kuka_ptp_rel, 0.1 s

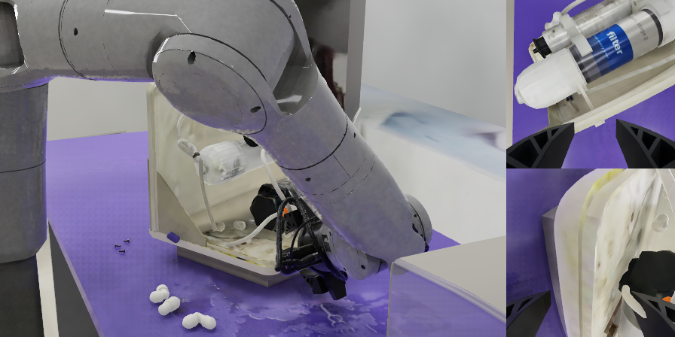R joints 5 -31 -54 -82 -60 -30 -49, 399 -175 50, 7 88 -47, -18 48 86, 61. L joints 125 75 -111 -68 -86 8 -79, 482 131 343, -1 -31 -95, -100 2 0, 43. Camera -54 -954 468, 41 86 -31, 90 -43 1

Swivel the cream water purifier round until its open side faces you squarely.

R: GRIP(60.1)
L: PTP_REL {A1 -1.58, A2 -1.23, A3 0.37, A4 -2.85, A5 -1.89, A6 2.90, A7 2.90}
L: GRIP(42.2)
